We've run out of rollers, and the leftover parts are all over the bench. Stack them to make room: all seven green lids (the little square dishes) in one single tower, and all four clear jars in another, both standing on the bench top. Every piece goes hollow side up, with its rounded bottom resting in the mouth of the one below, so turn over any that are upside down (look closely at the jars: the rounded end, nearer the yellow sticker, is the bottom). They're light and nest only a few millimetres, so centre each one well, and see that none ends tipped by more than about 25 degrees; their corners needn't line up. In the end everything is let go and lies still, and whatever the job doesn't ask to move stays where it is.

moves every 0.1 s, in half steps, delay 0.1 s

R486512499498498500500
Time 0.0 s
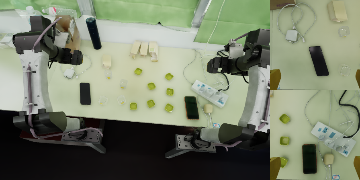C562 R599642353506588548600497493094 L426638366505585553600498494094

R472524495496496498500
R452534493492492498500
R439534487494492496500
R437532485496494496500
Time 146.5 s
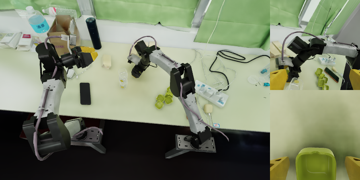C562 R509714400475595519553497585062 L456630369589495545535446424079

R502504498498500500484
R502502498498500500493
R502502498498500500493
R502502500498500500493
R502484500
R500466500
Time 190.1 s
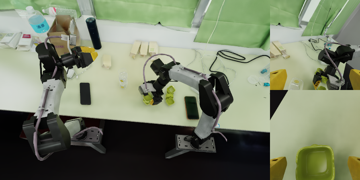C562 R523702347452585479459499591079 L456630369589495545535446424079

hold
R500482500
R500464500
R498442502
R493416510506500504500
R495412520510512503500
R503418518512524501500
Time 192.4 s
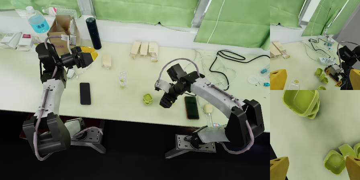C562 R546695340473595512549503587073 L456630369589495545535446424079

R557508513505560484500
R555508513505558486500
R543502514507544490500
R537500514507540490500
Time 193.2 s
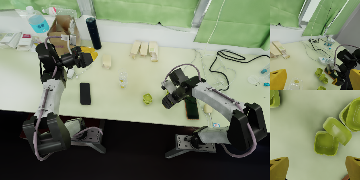C562 R555700340490598517579497561073 L456630369589495545535446424079

R521502513508524494500
R517504515508522494500
R517506511506518494500
R515504511506514494500
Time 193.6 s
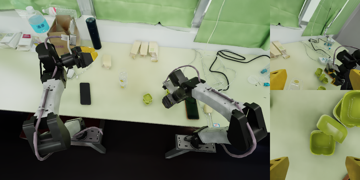C562 R556702340493598519585496553073 L456630369589495545535446424079

R514502507504510494500
R512500507504508494500
R512498507504506494500
R512498507504506494500
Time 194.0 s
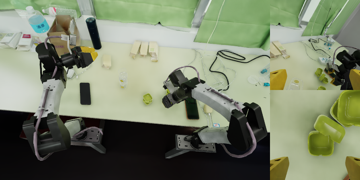C562 R557702341494598520586495551073 L456630369589495545535446424079

R512498507504506494500
R510498507504504496500
R506498506
R502500502
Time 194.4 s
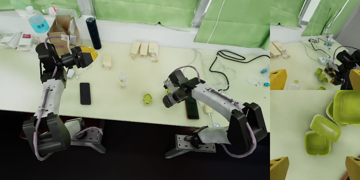C562 R558702341496598521587493549073 L456630369589495545535446424079

R500500502
hold
hold
hold
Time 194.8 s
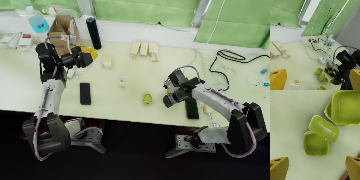C562 R558702342497598522587492549073 L456630369589495545535446424079

R500518502498500500500
R502534502
R504540500
R506536498494498498500
R504528502
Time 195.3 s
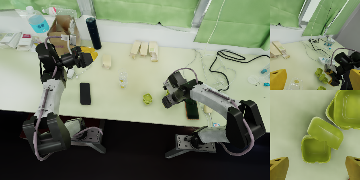C562 R558707342497598522587492548073 L456630369589495545535446424079

R504526502
R504522500
R502520500
R502518500
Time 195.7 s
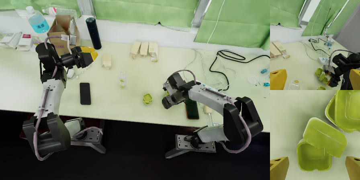C562 R558711343498598521588492548073 L456630369589495545535446424079

R502518500
R502518500
R500512500
R502506500
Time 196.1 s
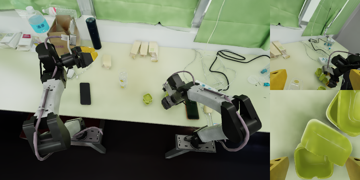C562 R558713343498598521588492548073 L456630369589495545535446424079

hold
hold
hold
hold
hold
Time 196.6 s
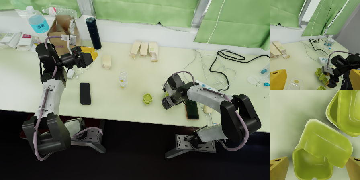C562 R559714343498598521587491548073 L456630369589495545535446424079

hold
hold
hold
R498500498500500500462
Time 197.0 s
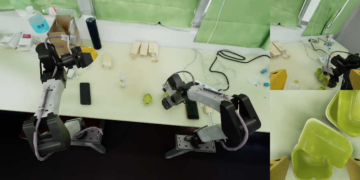C562 R559714343498598521587491549073 L456630369589495545535446424079

R498500500500500500462
R498500500500502500483
R498500500500500500492
R498500500500502500492
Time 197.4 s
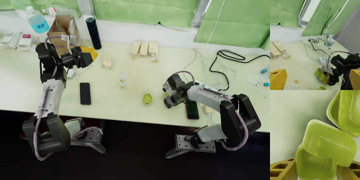C562 R559714343498598521587492549043 L456630369589495545535446424079

R498500500500500500492
R499496484
R498492468
R487474449498492500490
R475454437498482500490
R446424463502470502490
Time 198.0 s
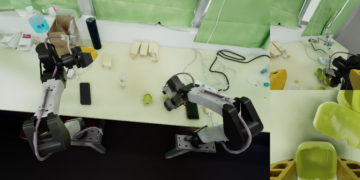C562 R558712337499599517585492553043 L456630369589495545535446424079

R423402490504464506490
R399384525507460510490
R392384540505456510490
R392402542500452506490
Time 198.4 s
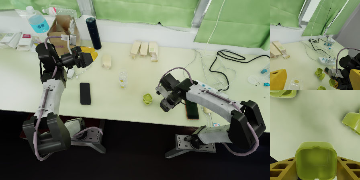C562 R548698334496599514573493568043 L456630369589495545535446424079

R390410544500450506490
R406438539502456508490
R427464530502464508490
R451484517500472504490
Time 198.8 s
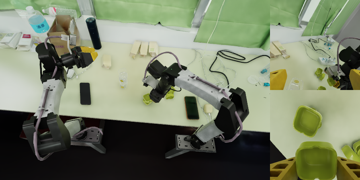C562 R533687342491599512557496582043 L456630369589495545535446424079

R461488512500478502490
R464484510502482504490
R472482507502486504490
R478488503502488504490
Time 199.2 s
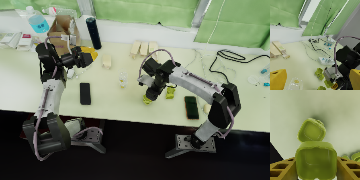C562 R529688344491599509550497587043 L456630369589495545535446424079

R482496501502490504490
R484500501502490504490
R486506501502490504490
R490508497500492502490
